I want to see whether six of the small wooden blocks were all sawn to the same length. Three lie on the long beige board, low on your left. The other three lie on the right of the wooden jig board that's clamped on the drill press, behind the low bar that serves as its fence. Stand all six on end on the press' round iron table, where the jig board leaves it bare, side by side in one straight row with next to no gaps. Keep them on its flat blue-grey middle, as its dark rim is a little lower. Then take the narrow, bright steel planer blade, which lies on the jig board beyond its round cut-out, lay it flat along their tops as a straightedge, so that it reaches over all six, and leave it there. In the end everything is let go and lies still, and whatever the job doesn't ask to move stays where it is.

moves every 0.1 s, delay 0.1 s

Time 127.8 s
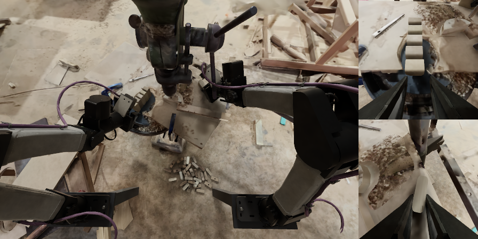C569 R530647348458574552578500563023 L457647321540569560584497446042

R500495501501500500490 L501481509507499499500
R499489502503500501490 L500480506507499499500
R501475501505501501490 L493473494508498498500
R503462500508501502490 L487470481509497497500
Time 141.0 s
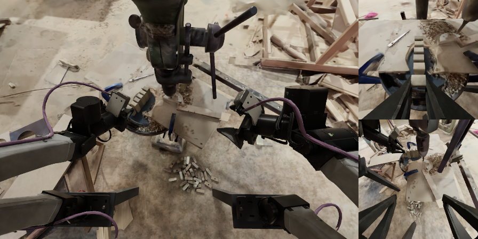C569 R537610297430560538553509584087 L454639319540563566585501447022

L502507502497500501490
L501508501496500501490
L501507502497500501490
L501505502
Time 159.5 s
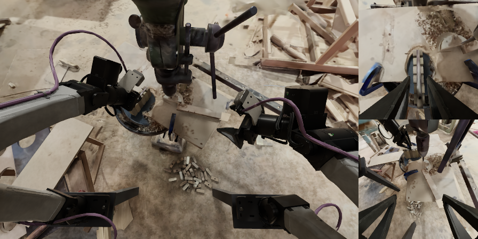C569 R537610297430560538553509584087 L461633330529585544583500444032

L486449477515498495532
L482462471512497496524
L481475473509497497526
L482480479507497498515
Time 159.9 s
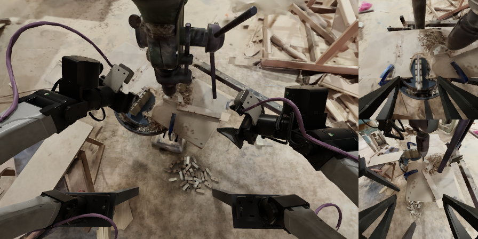C569 R537610297430560538553509584087 L459615324534574558583505445074

L486486485505497498513
L489491488504498499506
L492497491
L494500494
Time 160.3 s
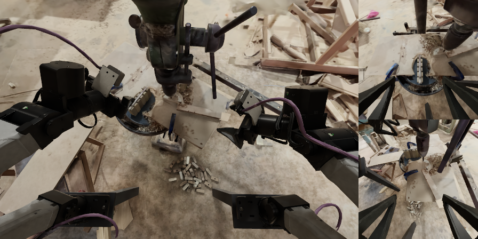C569 R537610297430560538553509584087 L456610320535569563584506447089

L494501496
L494501496
L495501496
L495501496
L496500497
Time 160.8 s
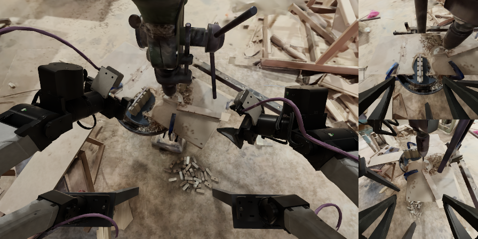C569 R537610297430560538553509584088 L455610320535570563585506447089

L497498498
L498499499
hold
hold
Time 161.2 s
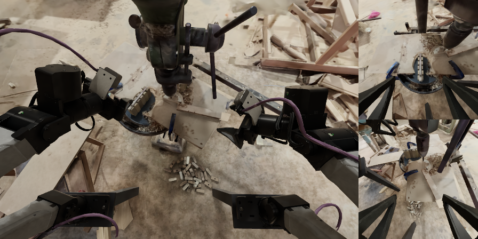C569 R537610297430560538553509584088 L454610319534569564585506448089

hold
hold
hold
hold
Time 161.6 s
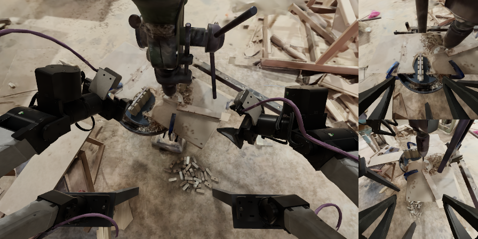C569 R537610297430560538553509584088 L454610319534569564585506448089

hold
hold
hold
hold
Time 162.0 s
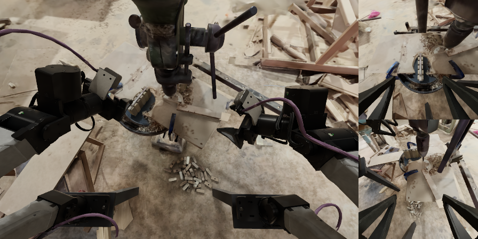C569 R537610297430560538553509584088 L454610319534569564585506448089

hold
hold
hold
hold
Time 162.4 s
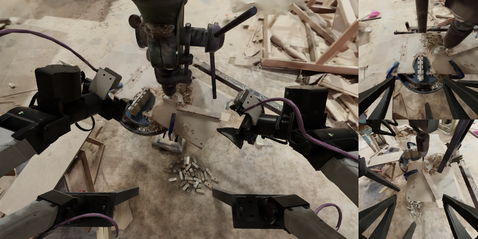C569 R537610297430560538553509584088 L454610319534569564585506448089

done
